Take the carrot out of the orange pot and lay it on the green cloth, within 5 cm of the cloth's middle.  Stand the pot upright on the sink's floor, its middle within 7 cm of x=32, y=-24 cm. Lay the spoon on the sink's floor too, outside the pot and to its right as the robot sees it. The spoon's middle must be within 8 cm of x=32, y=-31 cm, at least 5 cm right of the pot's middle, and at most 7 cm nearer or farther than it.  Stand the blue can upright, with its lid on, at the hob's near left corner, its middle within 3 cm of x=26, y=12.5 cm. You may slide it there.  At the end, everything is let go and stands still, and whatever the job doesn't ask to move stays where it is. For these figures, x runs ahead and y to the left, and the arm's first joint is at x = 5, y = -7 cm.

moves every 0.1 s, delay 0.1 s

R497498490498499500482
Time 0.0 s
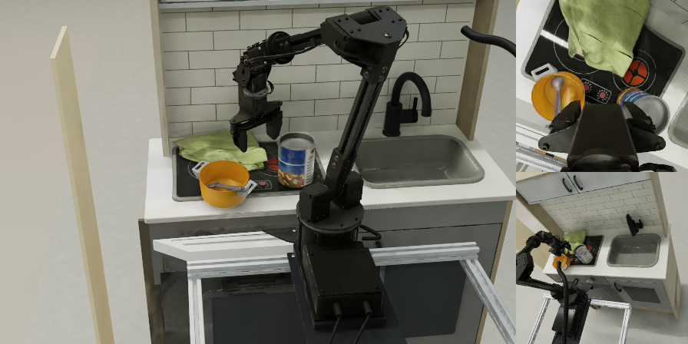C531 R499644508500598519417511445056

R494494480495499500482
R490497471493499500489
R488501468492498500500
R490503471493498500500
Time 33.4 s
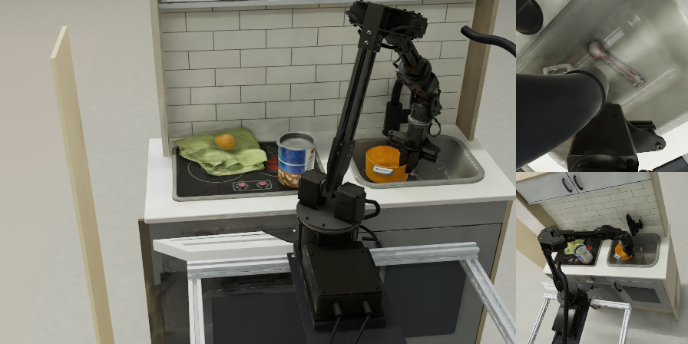C531 R569669527493600505416491554004

R497513498
R497513498
R497513498
R497514498
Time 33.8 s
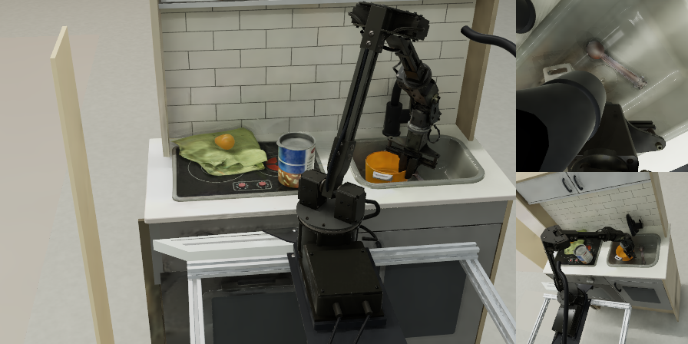C531 R569672527493600505416491554004

R497511498
R496508498499501501518
R497506499499501501518
R497506498500500501513
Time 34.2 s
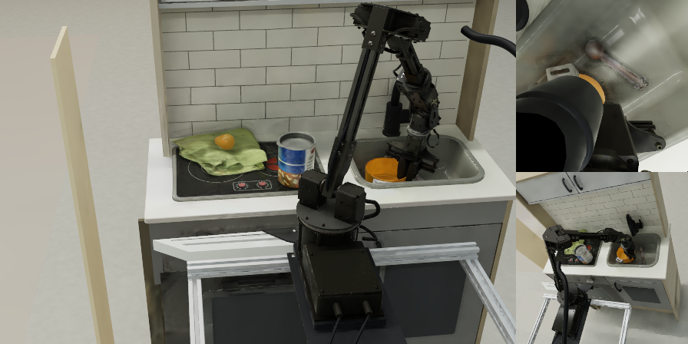C531 R569673527493600505416491554014

R497506499
R497506499
R497504499
R498503499
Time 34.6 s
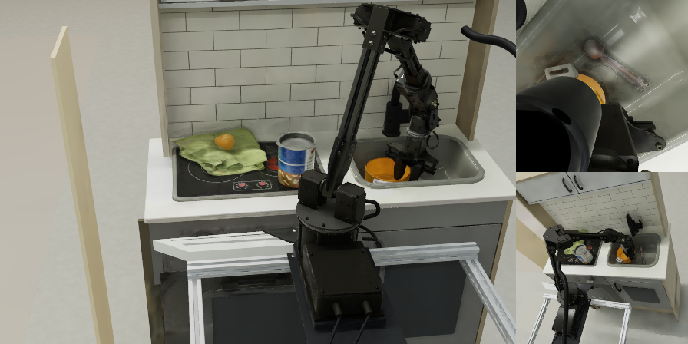C531 R568674527493600505417491554021

hold
hold
hold
hold
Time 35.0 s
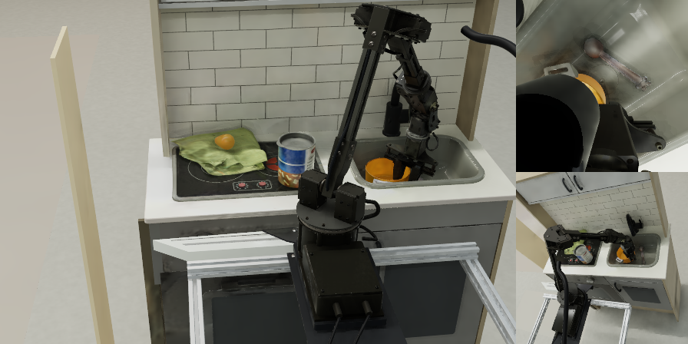C531 R568675527492600505417491555021

R502487500
R505473501
R505457500
R507444499
R492446494501503497507
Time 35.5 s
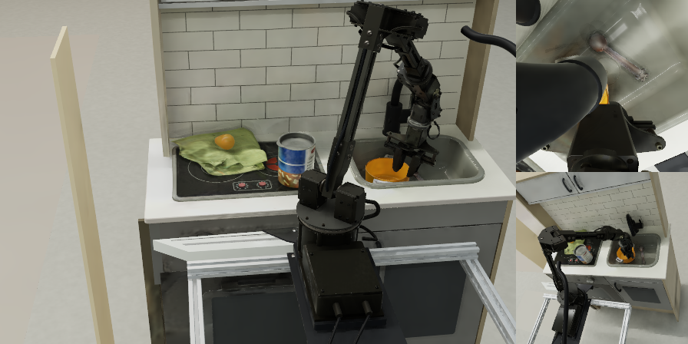C531 R567666526489599503417489554021

R476452489499507495507
R468468486498506495500
R464480488499504496500
R466485487498505497500
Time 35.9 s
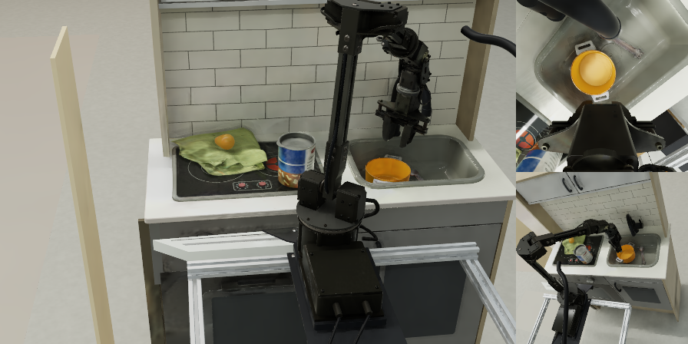C531 R559650522494600504423493563027

R480489492499502498500
R480490492499502497500
R473489488498506497500
R465487487498505497500
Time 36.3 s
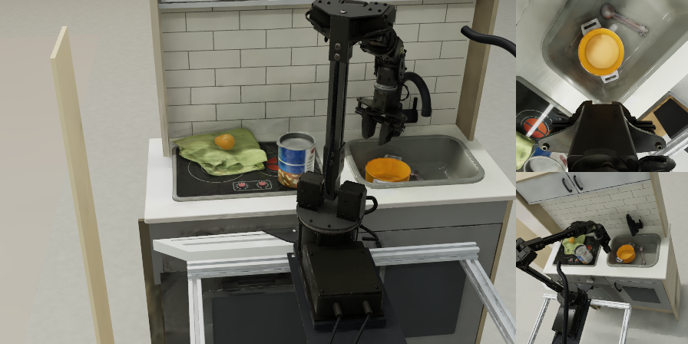C531 R549647518496600503428496569027

R466488487498503496500
R465491487498502497500
R468492487499501497500
R479494491
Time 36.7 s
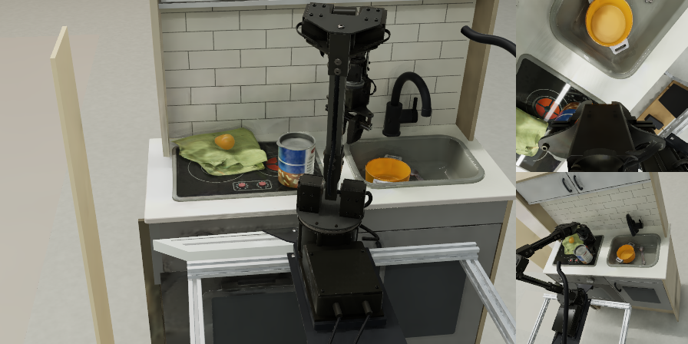C531 R535644514499600500434499575027

R483496492
R484498492
R485497492
R487497493
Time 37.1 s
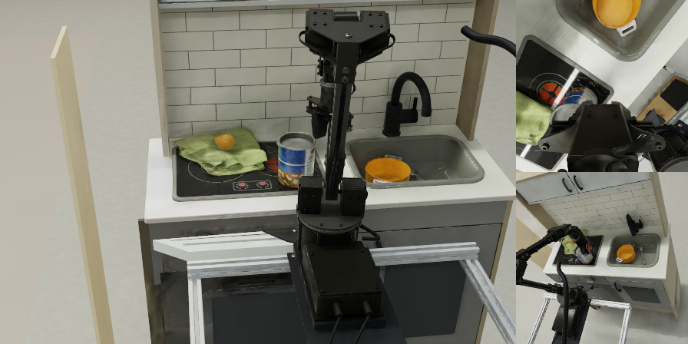C531 R527644511499600500434500575027

R490497494
R495498496
R496498496
R496498496
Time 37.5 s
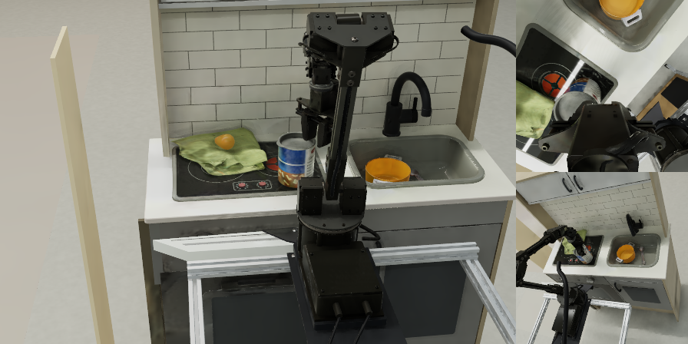C531 R523644510499600500434500575027

R494498496
R495498495
R494498496
R497498497
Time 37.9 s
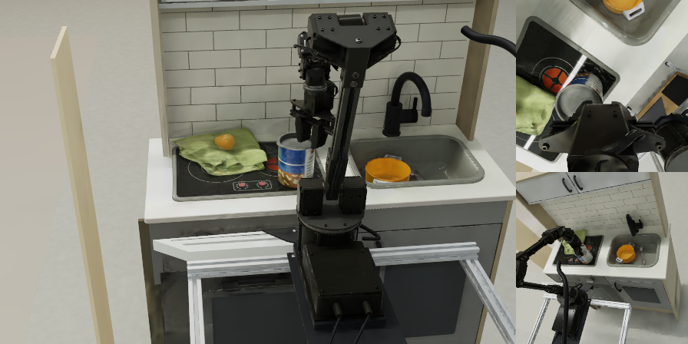C531 R521644509499600499433500575027

R500497498
R502497498
R502498498
R502498498
R502497498
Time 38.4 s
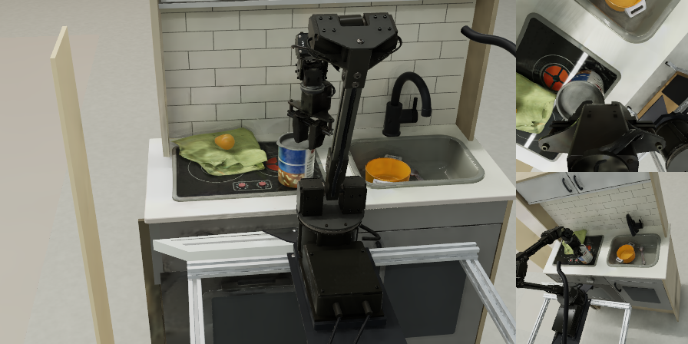C531 R520644508500600500433500574027

R501498499
hold
hold
hold
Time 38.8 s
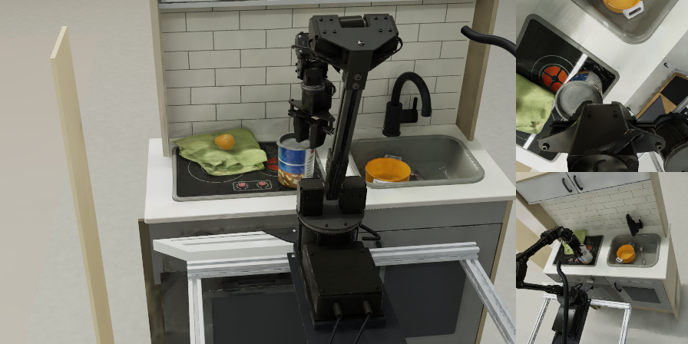C531 R521644508501600500433501574027

R500506500
R500512501
R500512501
R500510502
R500509501
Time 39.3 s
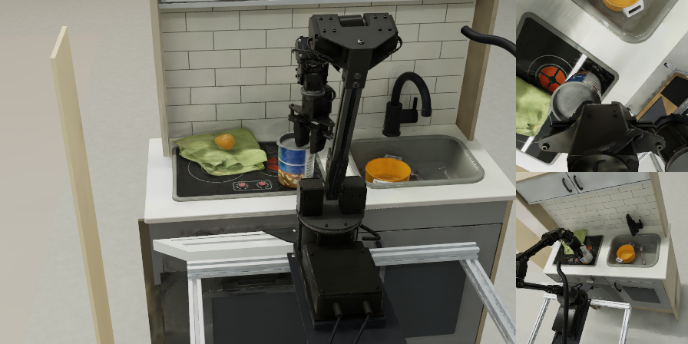C531 R521646508501600500433501574027

R499509501
R499506502500500500473
R500504502500500500473
R500503502500500500486
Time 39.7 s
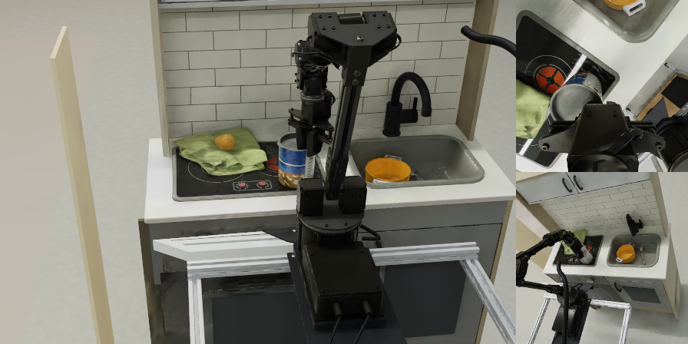C531 R521648508501600500433501574010

R500503502500500500494
R500503501500500500494
R500503502500500500494
R500495502
R500486502
R500484501
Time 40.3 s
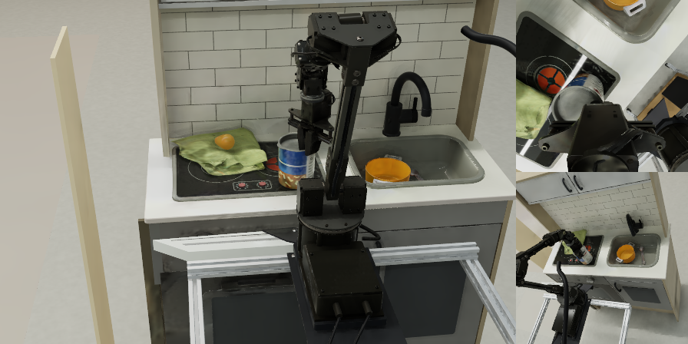C531 R521648507501600499433501575006

R500482503
R500487502
R500492502
R500495502
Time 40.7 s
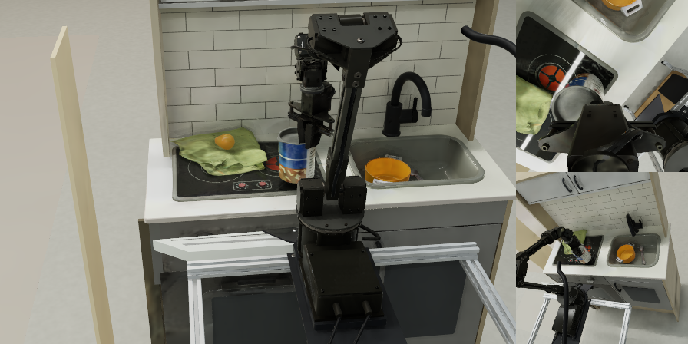C531 R520644508501600497433503575006

R500494502
R500494501
R500496501
R500498501
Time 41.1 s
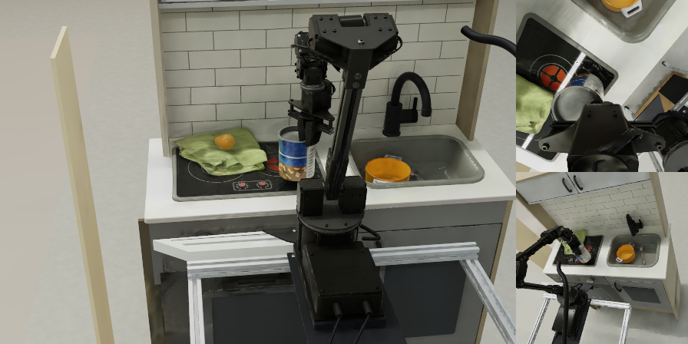C531 R520643508501600498433502574006

hold
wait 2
R492499494500497501495
R483498487500494501495
R473496485500491501495
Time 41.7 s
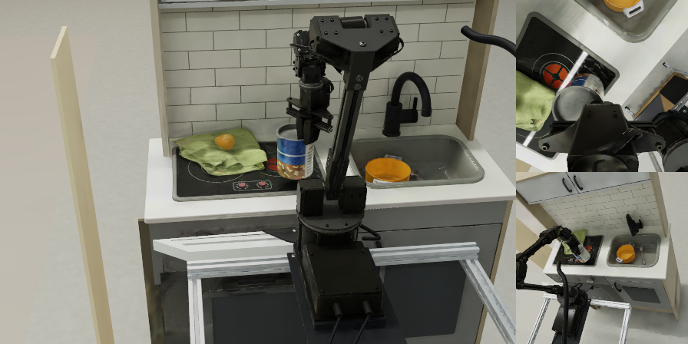C531 R518642507501600501431500572006

R467494486500489501495
R470495488500490501495
R468497492500491502495
R464499495500491502495
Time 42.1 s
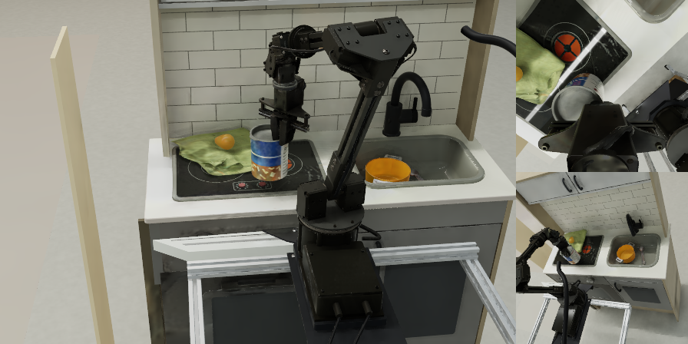C531 R508640502501600501423500564006

R464500496499491501495
R463503499499492501495
R462504502499493501495
R464504504499494501495
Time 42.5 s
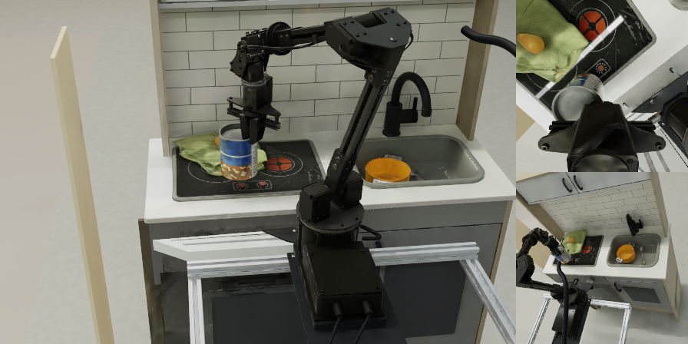C531 R495639501500600501417499556006

R466506504499494501495
R468507504499494501495
R474506503499495501495
R482512501
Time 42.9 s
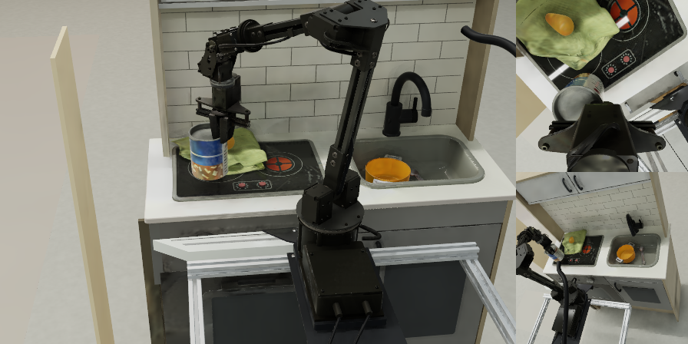C531 R483640503500600501412499548006

R489516500
R492516499
R494515498
R495513497
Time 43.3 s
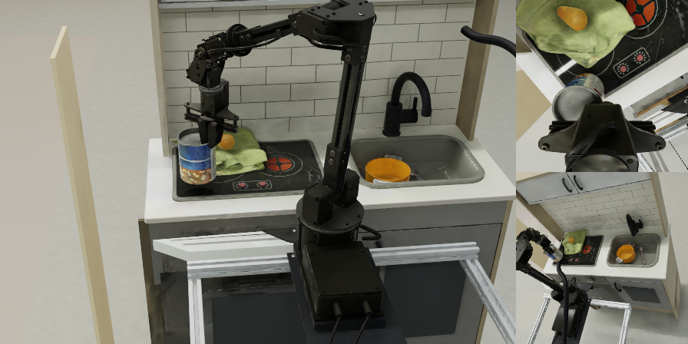C531 R479643504498600503412497547006

R498512497
R499513497
R499513497
R499514497
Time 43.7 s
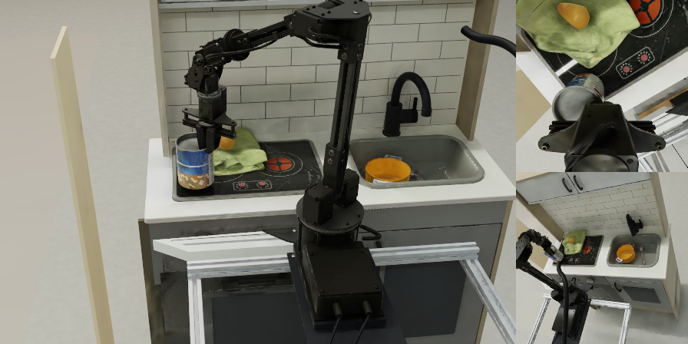C531 R478646504498600503411497546006

R499511497
R499507497498501500523
R499506497499501500523
R498506497499500500516
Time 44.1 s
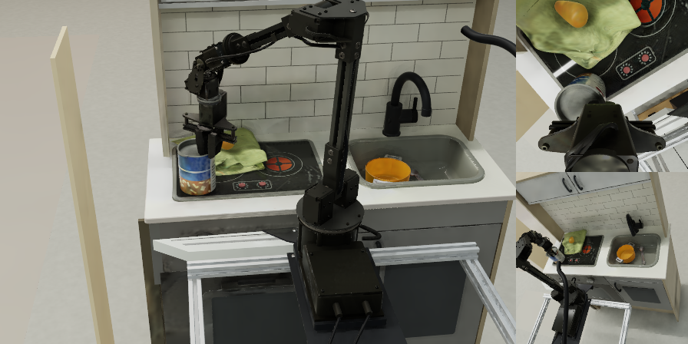C531 R478647504498600503412497547025

R499505497
R500506498
R500505498
R500503498
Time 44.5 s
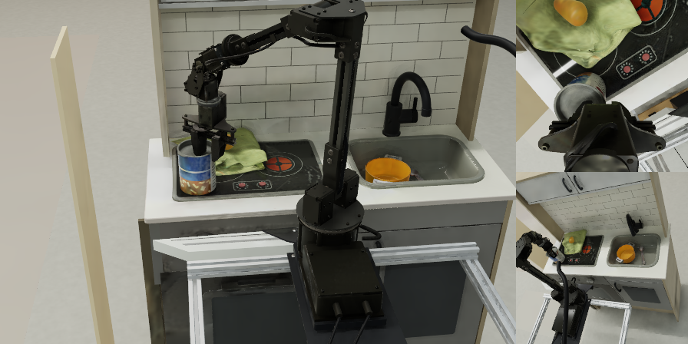C531 R478648504499600502412498547027

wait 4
R499491500
R499481501
R507473499
R513467500
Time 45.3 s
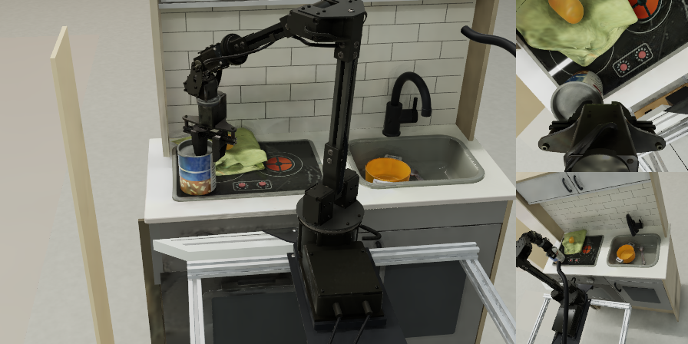C531 R479646503501600500412501547027

R516473499
R514483500502501502500
R513489498
R512491497
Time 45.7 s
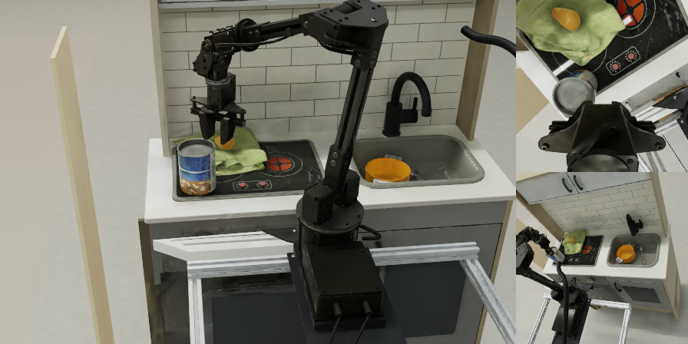C531 R482638502499600502412498547027

R511493498
R512492498
R514490498
R510492499
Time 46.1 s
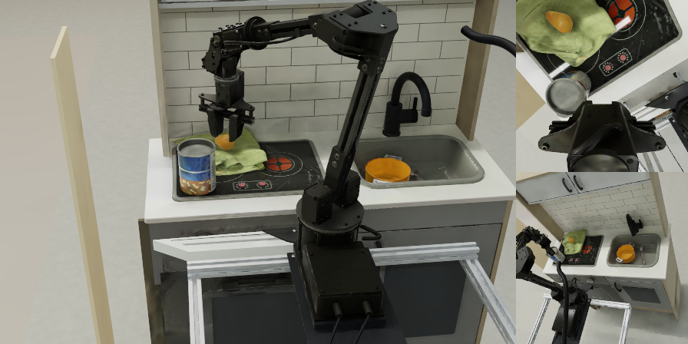C531 R487636501499600502411498546027

R505495500
R503497499
R503497499
R503497500
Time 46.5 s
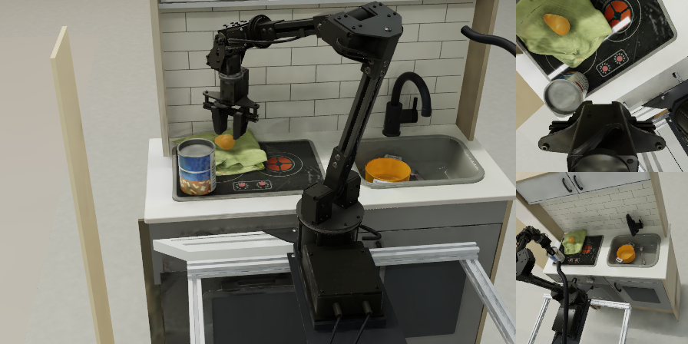C531 R487635501498600502412498547027

R502497500
R501498500
hold
hold
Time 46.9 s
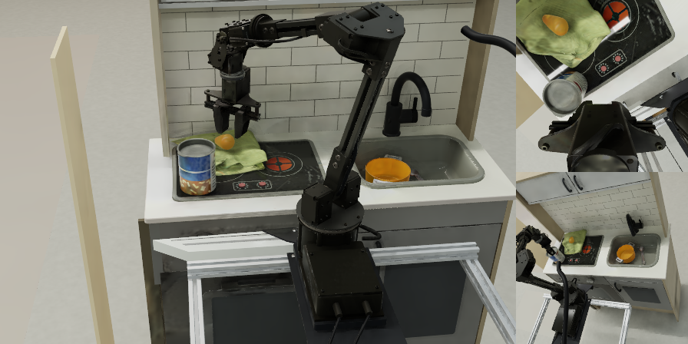C531 R488635501499600502412498547027

hold
hold
hold
hold
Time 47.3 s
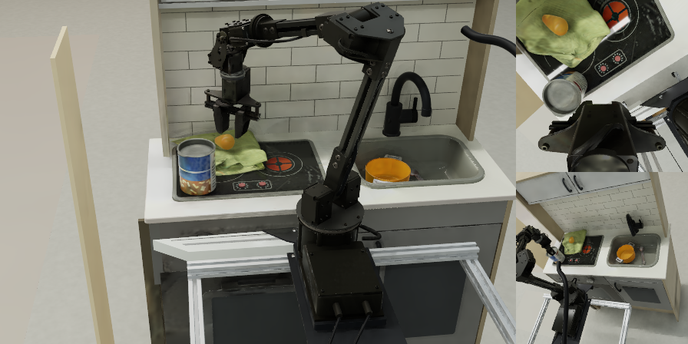C531 R488635501499600502412498547027

hold
hold
hold
hold
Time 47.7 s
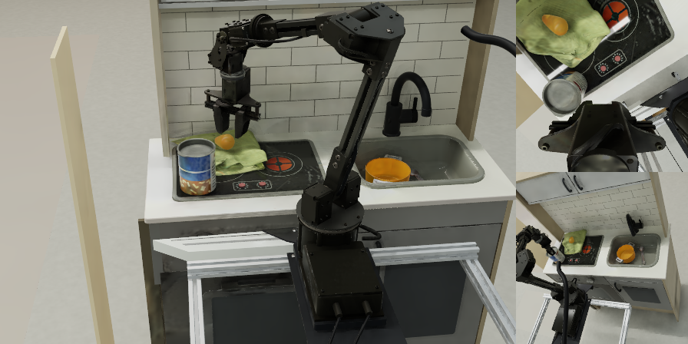C531 R488635501499600502412498547027

hold
hold
hold
hold
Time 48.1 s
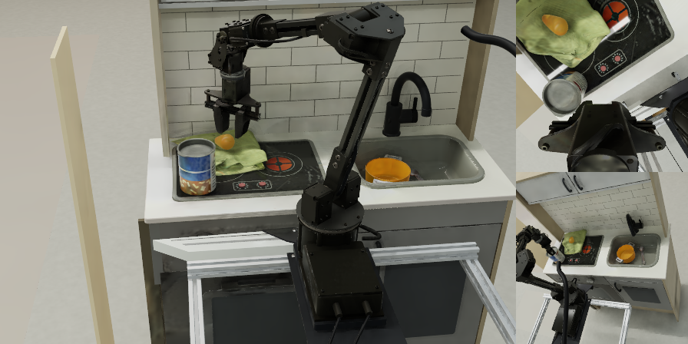C531 R488635501499600502412498547027

done
